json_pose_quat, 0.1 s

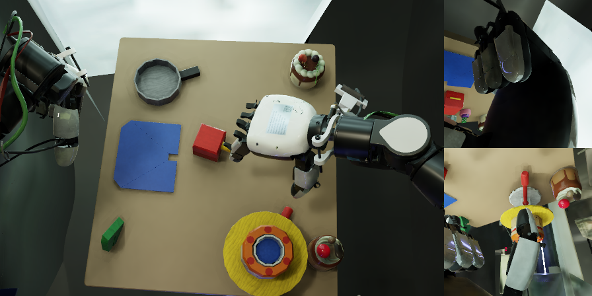R 390 -73 111, -62 34 -71, -46 -89 -3, 89, tips 38 132 68, 43 15 76, 22 75 5, 35 74 -9, 46 75 -28. L 435 269 72, -53 -43 -73, 75 16 -64, 89, tips 32 -133 75, 36 -16 79, 22 -73 14, 36 -74 -2, 50 -73 -16. Camera 174 10 870, 31 -1 -95, 5 -100 3
{"right": {"position": [0.390, -0.073, 0.111], "rotation": [0.103, -0.899, 0.213, 0.369], "gripper": 0.089, "thumb": [0.038, 0.132, 0.068], "index": [0.043, 0.015, 0.076], "middle": [0.022, 0.075, 0.005], "ring": [0.035, 0.074, -0.009], "little": [0.046, 0.075, -0.028]}, "left": {"position": [0.435, 0.269, 0.072], "rotation": [0.097, -0.544, -0.755, 0.352], "gripper": 0.089, "thumb": [0.032, -0.133, 0.075], "index": [0.036, -0.016, 0.079], "middle": [0.022, -0.073, 0.014], "ring": [0.036, -0.074, -0.002], "little": [0.050, -0.073, -0.016]}}

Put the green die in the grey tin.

{"right": {"position": [0.421, -0.078, 0.097], "rotation": [0.149, -0.861, 0.325, 0.362], "gripper": 0.094}, "left": {"gripper": 0.094, "thumb": [0.032, -0.132, 0.075], "index": [0.036, -0.017, 0.079]}}
